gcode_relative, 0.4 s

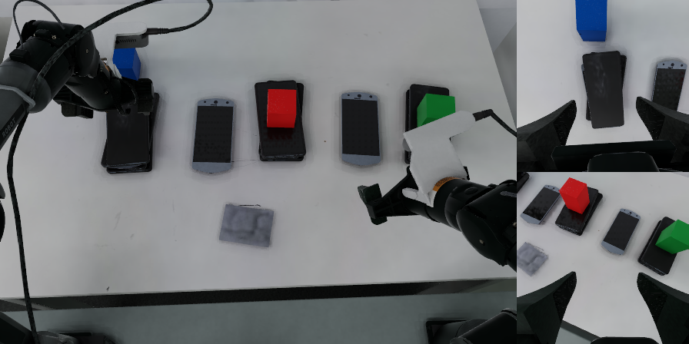R 230 -199 115, 52 20 -83, 37 -93 1, 93. L 379 230 94, 19 1 -98, 4 -100 0, 93. Camera -13 11 728, 40 -2 -92, -2 -100 1

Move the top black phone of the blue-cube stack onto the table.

T1 G91 G1 X0.0 Y0.0 Z0.0 A0.0 B0.0 C0.0 S93.8
T2 G91 G1 X5.0 Y0.2 Z-16.8 A0.1 B1.9 C1.3 S93.5
